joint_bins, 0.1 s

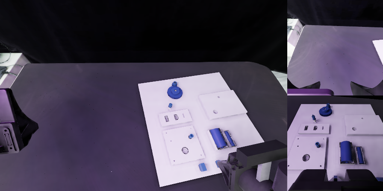R joints 1 53 18 -7 -4 -3, 250 -235 32, 75 9 -65, 12 -99 0, 6. L joints 1 71 71 -42 -1 1, 332 256 214, 74 2 -68, 1 -100 -2, 73. Camera 215 6 491, 55 -5 -84, -8 -100 1

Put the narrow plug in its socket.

128 124 135 120 128 129 0 128 128 128 128 128 128 255
